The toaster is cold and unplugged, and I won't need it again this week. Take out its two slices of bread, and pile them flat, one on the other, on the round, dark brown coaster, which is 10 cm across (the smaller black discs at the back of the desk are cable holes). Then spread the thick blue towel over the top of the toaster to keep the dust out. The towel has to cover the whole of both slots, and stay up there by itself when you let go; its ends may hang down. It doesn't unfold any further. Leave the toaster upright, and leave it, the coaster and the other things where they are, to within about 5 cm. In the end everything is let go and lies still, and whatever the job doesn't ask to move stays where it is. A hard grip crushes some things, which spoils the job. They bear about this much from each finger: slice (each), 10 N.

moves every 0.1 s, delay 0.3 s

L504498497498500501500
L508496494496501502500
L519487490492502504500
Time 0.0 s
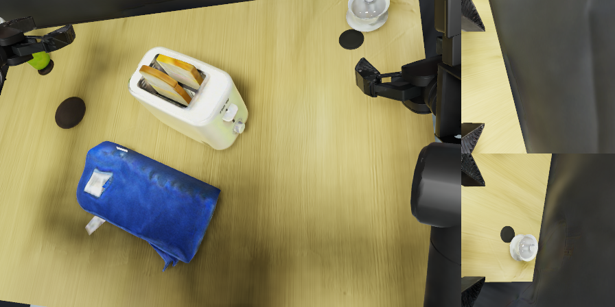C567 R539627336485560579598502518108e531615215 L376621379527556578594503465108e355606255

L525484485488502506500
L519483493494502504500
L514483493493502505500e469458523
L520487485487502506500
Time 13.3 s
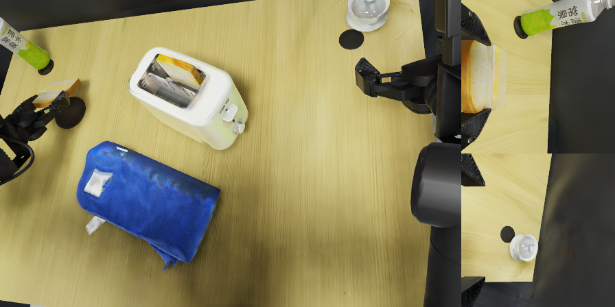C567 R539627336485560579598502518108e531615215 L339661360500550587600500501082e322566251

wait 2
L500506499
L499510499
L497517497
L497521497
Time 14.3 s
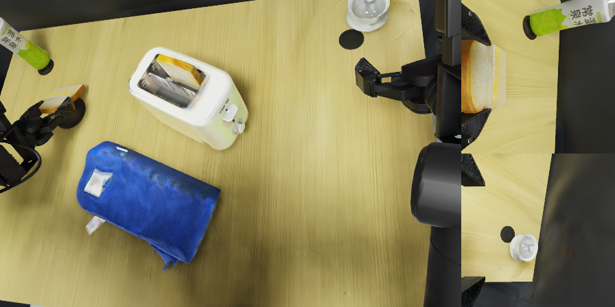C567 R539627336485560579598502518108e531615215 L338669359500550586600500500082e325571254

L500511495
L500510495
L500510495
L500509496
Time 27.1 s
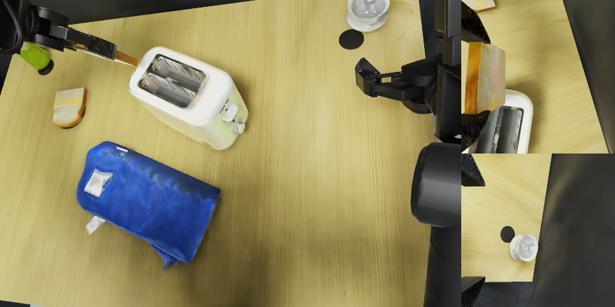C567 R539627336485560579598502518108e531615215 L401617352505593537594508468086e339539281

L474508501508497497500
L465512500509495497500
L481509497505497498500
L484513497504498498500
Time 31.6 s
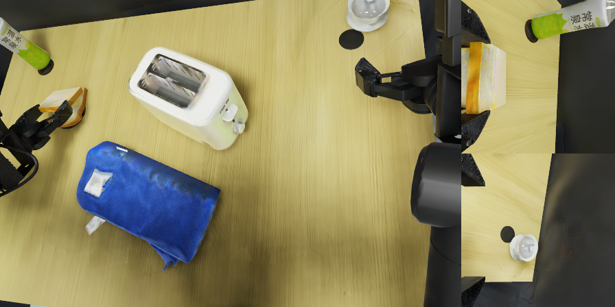C567 R539627336485560579598502518108e531615215 L337667356499549587600500501086e324569252

L501510496
L501509496
L501507497
L501507497
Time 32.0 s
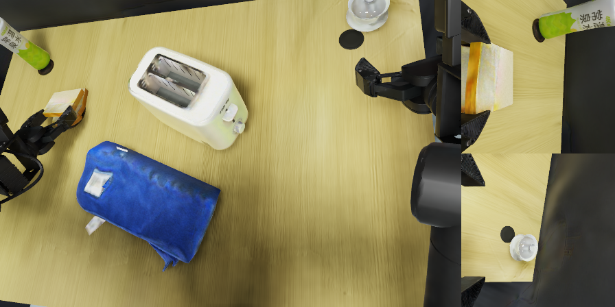C567 R539627336485560579598502518108e531615215 L337671354499550587600500501086e325571253

L501508497
L501506497
L501503498
L501501499
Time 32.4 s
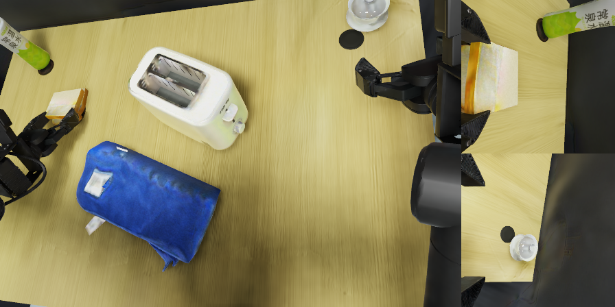C567 R539627336485560579598502518108e531615215 L337673354499550587600500501086e326573254

hold
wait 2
L500501499500500500519
L500501499500500500519
L500500500500500500515
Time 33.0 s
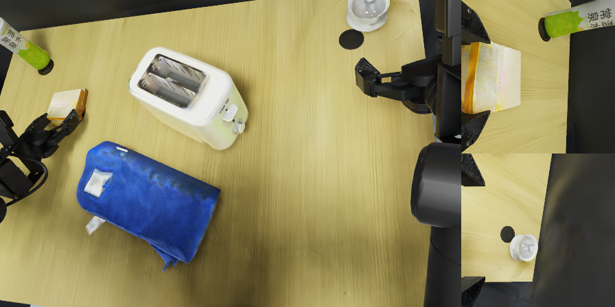C567 R539627336485560579598502518108e531615215 L337674353499550587600500501086e326573254

L500499501500500500506
L500493499
L500487498
L499473494
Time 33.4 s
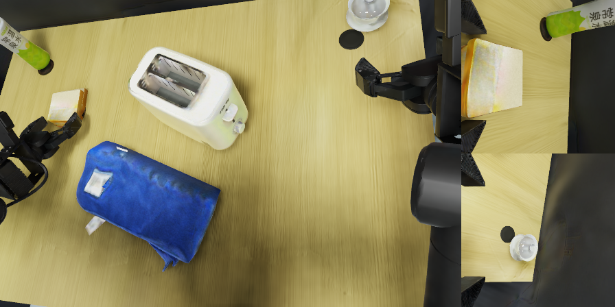C567 R539627336485560579598502518108e531615215 L337674353499551586600500501105e326572253

L500463489500500499500
L504464482499498494500
L509469476498496491500
L514478472497495488500
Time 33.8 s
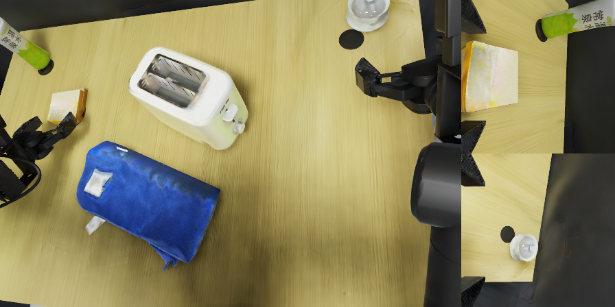C567 R539627336485560579598502518108e531615215 L337664348500551586600498501105e321565247

L514483471497494486500
L513489477498496489500
L512491475497496489500
L514490471496495487500
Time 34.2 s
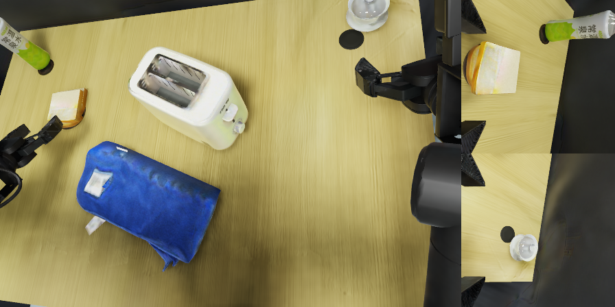C567 R539627336485560579598502518108e531615215 L342656338503554584598482509105e317556237

L511492475497496490500
L512492474497496490500
L513490470496495487500
L511492474497496489500
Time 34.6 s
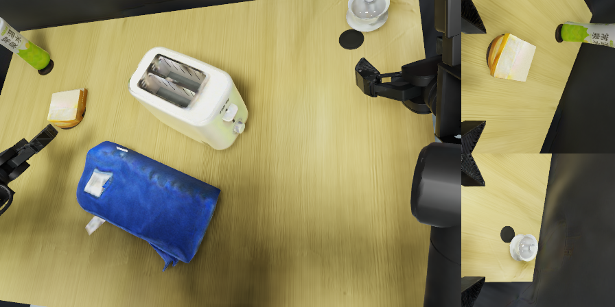C567 R539627336485560579598502518108e531615215 L347652329506557582594468515105e316552230

L511491475497496489500
L513490470496495487500
L511492474497496490500e501484489
L512493474497496490500e501485492
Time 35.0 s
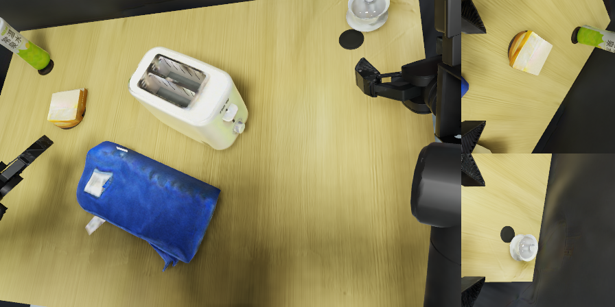C567 R539627336485560579598502518108e531615215 L352648318511559580586454522105e315546224

L515492470496495487500
L512494474496496489500
L515500476497496491500
L520504474497496489500
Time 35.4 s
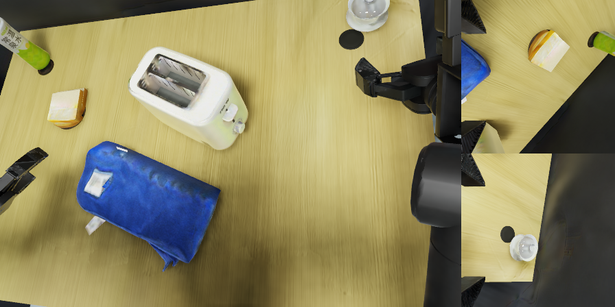C567 R539627336485560579598502518108e531615215 L357645307516560578575441530105e316541219

L522507472496496488500
L521509474496496490500
L524512474496496490500
L526514473496496489500
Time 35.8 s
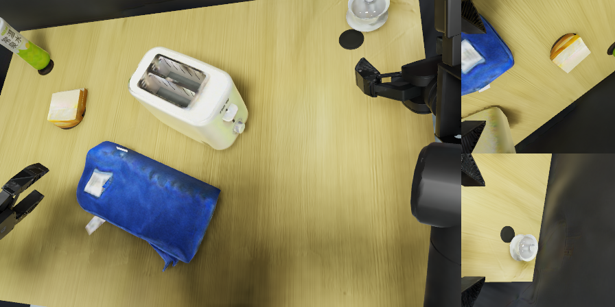C567 R539627336485560579598502518108e531615215 L364645297521560577563431536105e316540217

L518510481497498493500
L518510481497498493500
L521511479497496490500
L526514473496496489500
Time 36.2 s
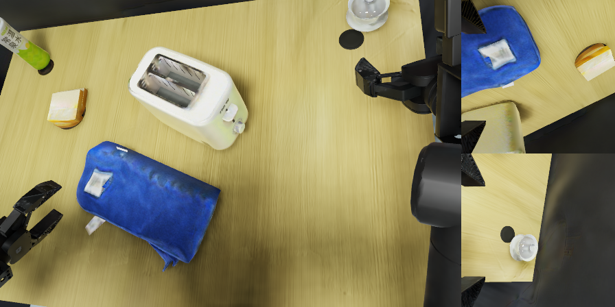C567 R539627336485560579598502518108e531615215 L373650288526560576551425542105e315546221

L517509482497498493500
L516508483497499494500
L516508484498498493500
L517509482497498493500
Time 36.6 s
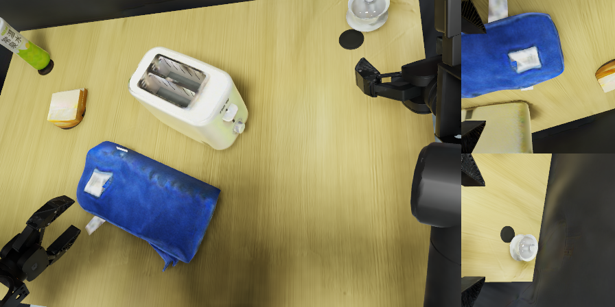C567 R539627336485560579598502518108e531615215 L381654280529559575539421547105e316553226

L513506486498498495500
L511505489498499496500
L509504491499499497500
L506503493499499497500
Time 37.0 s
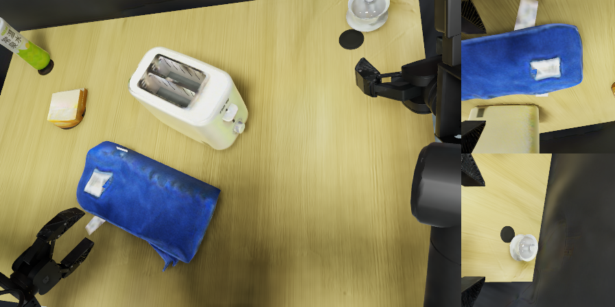C567 R539627336485560579598502518108e531615215 L386656275532558575531419550105e316558230

L507503493499499497500
L505503495
L506503495499500498500
L505502495499499497500
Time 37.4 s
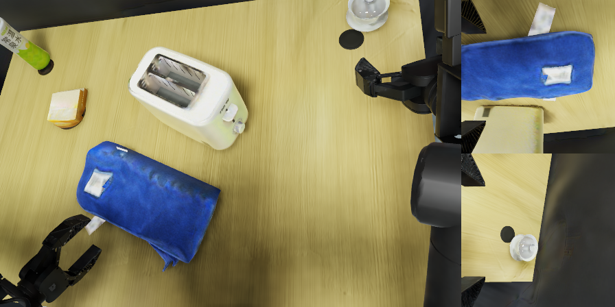C567 R539627336485560579598502518108e531615215 L389658272533558575527418551105e317561232

L504501497
L503501499
hold
hold
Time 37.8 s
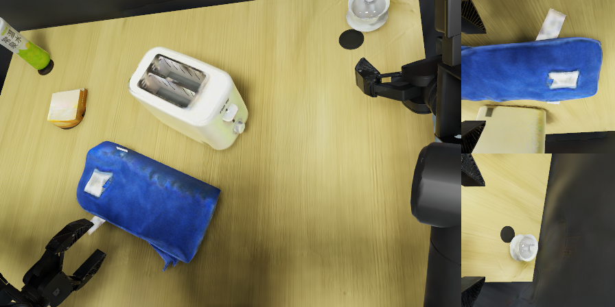C567 R539627336485560579598502518108e531615215 L391659270534557574524418552105e318563234

hold
hold
L500505502500500500470
L501510504500500500471
L504515508500500500475
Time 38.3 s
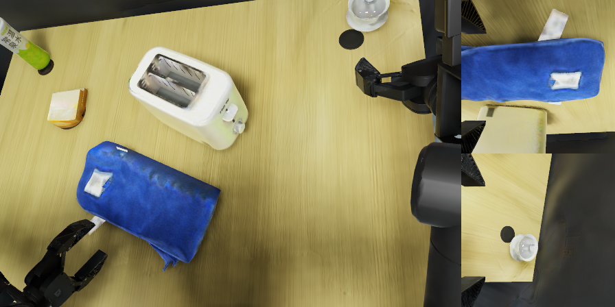C567 R539627336485560579598502518108e531615215 L391659270534557574524418552105e318565235

L505517508500500500490
L504515508
L503510508
L504505509
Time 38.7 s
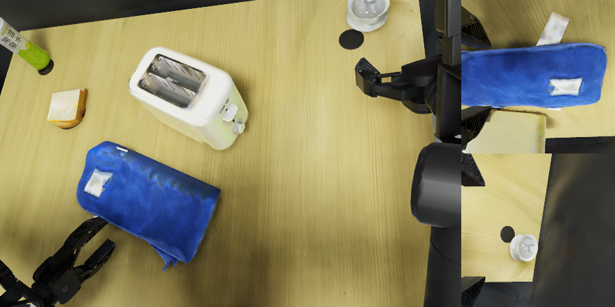C567 R539627336485560579598502518108e531615215 L392664272534558574523418553075e320568237

L504504508
L504503508
L503502507
L502501507
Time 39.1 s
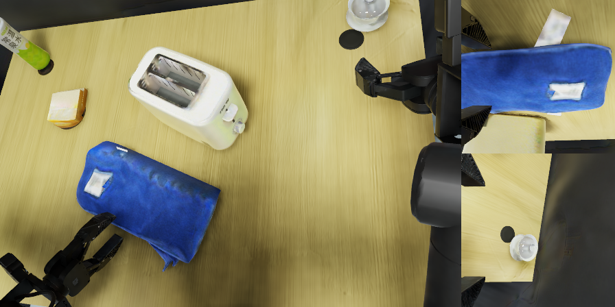C567 R539627336485560579598502518108e531615215 L393667275534558574524418553075e321572240

L503501507
L503501507
L502500505
L500500503
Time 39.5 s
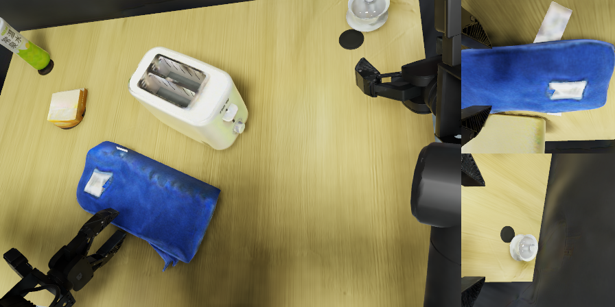C567 R539627336485560579598502518108e531615215 L395668277534558574523418553075e322572241

hold
hold
hold
hold
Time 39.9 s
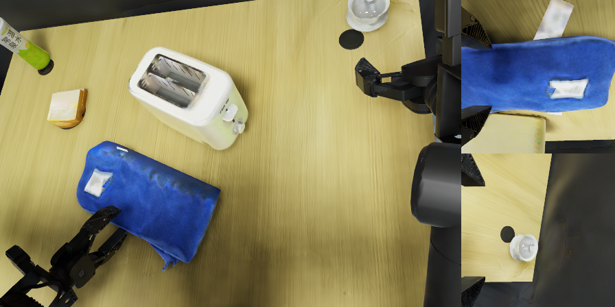C567 R539627336485560579598502518108e531615215 L395668279534558574524418553075e322573241

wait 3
L500502501500499500460
L500503501501499500460
L501504500501499500460
L500507499500500501460
L501506499500500500464
L500504499500500500476
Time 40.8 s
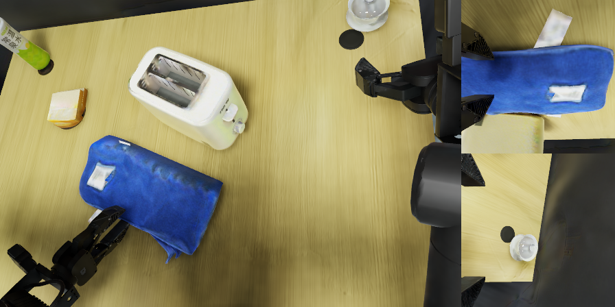C567 R539627336485560579598502518108e531615215 L395669279533557575523418552037e323574242

L501502498500500500491
L500502498500500500492
L500501498500500500492
hold
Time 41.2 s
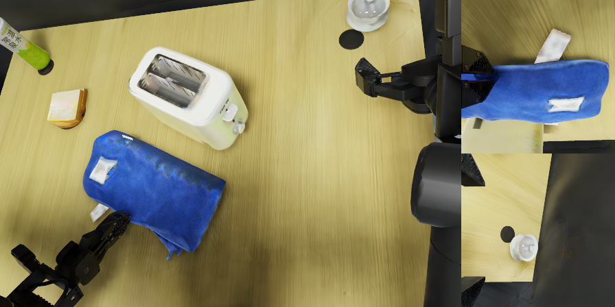C567 R539627336485560579598502518108e531615215 L395671280533557575523418552009e323576242

hold
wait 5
L500493500501500498492
L500486500502500495492
L498472499504500490492
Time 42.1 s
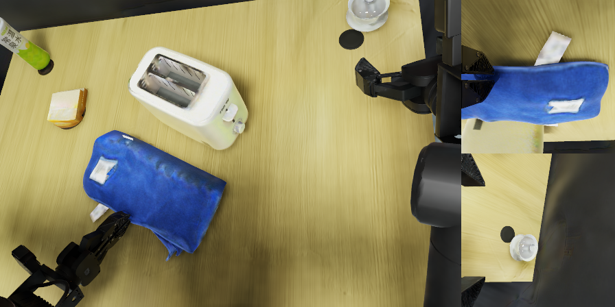C567 R539627336485560579598502518108e531615215 L395671279533557575523418552009e323575242

L497460500507499486492
L495454499507499485492
L496452499507500484492
L494452501508499484492
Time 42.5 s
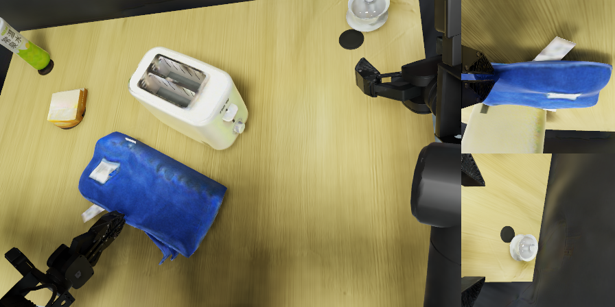C567 R539627336485560579598502518108e531615215 L395661279540547579511412547009e320567237

L493453502508499484492
L489456509508500484492
L484458517509499484492
L480459525510499484492
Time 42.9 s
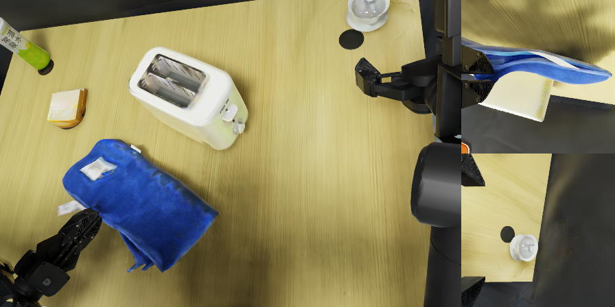C567 R539627336485560579598502518108e531615215 L394641278549528583489408537009e316553227

L479461527509500484492
L477462529510500485492e500490501
L478461529510499484492e500495505
L480463526508500484492
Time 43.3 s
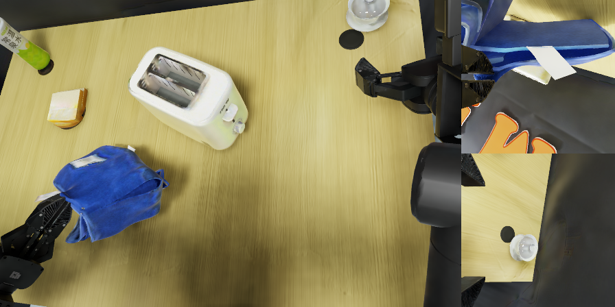C567 R539627336485560579598502518108e531615215 L386622287552502585463411525009e315545222

L480463526508500484492
L479462527509500485492
L480464526509500485492
L486473519507500489492
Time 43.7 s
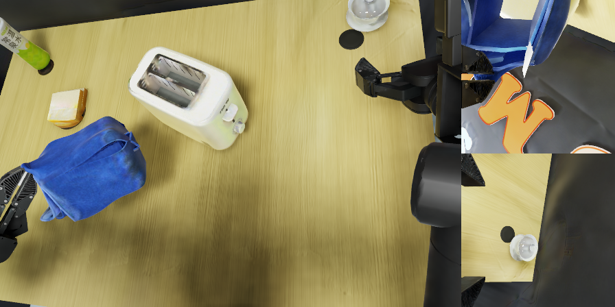C567 R539627336485560579598502518108e531615215 L377607297549480585442420515009e315544223

L492482513505500493492
L496490506502500497492
L499495503
L500498501
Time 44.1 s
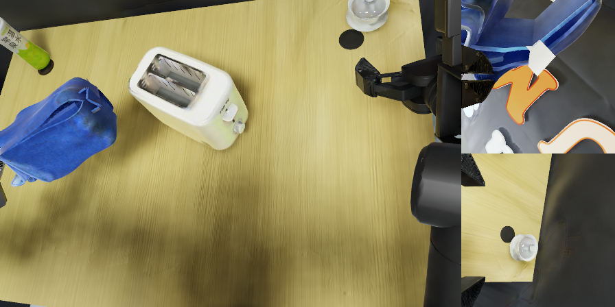C567 R539627336485560579598502518108e531615215 L372598303545467583432428509009e315545225

L501498501
L500498501
L500498501
hold
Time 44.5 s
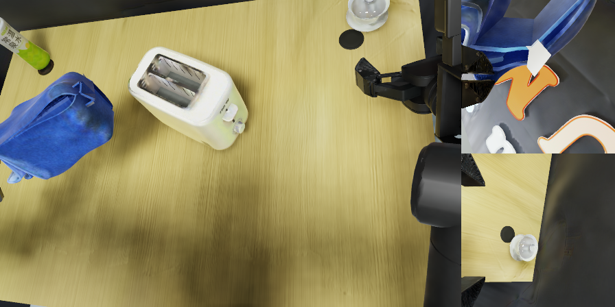C567 R539627336485560579598502518108e531615215 L372598304545467583431428509009e315545225

hold
hold
hold
L505499507
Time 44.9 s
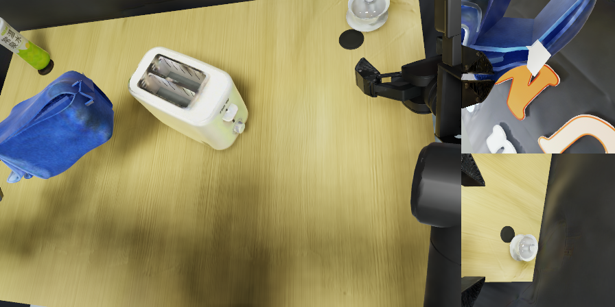C567 R539627336485560579598502518108e531615215 L372597304545467583431428508009e315546225

L510499513
L518498521
L522499527
L523498529502501499492
L522497528
L522498529
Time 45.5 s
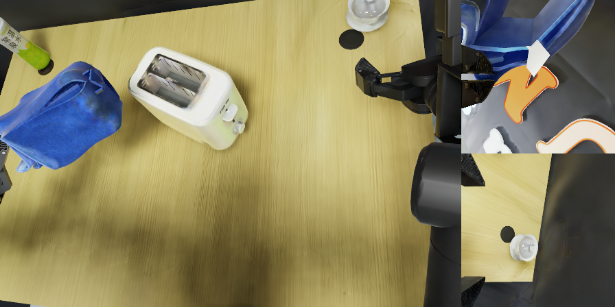C567 R539627336485560579598502518108e531615215 L377598312545467583432428509009e315548228

L523498529
L516498519
L517498518
L520500524
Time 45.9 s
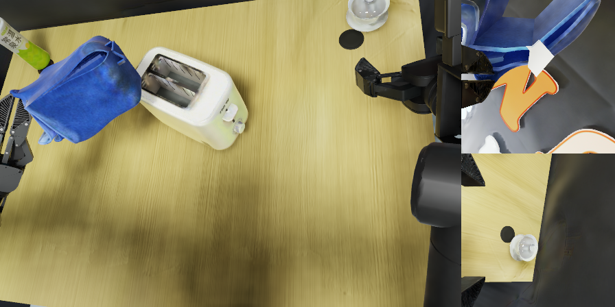C567 R539627336485560579598502518108e531615215 L386597324545466582431428508009e316554235

L525497527
L515498517
L520499506
L529502501
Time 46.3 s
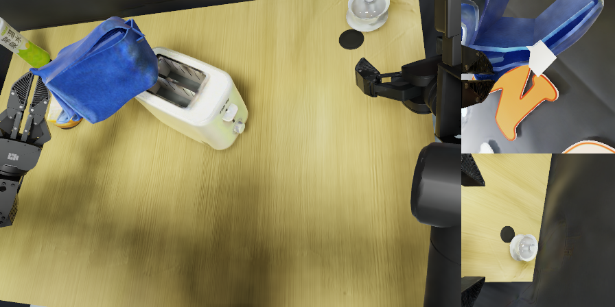C567 R539627336485560579598502518108e531615215 L394597333545466582431428508009e318559242

L530500498
L527501491
L529503485
L534503480e506519502
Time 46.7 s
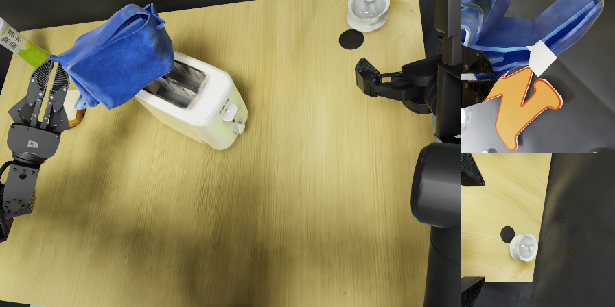C567 R539627336485560579598502518108e531615215 L404597335546465582431428508009e320563246

L521503487e504514498
L520503487
L526504484
L534503479
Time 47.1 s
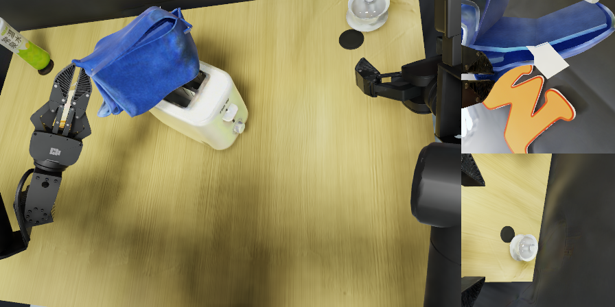C567 R539627336485560579598502518108e531615215 L415598329545465582431428507009e323569249

L520503486
L520502487
L526503484e512525498
L534503479e516531497
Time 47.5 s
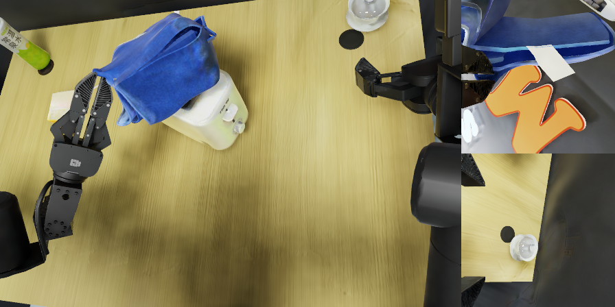C567 R539627336485560579598502518108e531615215 L424598324546465582431428508009e326575250

L519504487
L519506487500500500492
L526508485502499503492
L524508485
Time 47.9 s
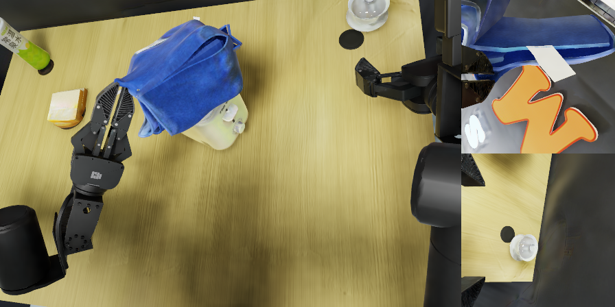C567 R539627336485560579598502518108e531615215 L434599319546465582431428508009e330583251

L513514490502497506492e513521491
L507522494506495511492e513521489
L502530497506493514492
L499532500507493516492
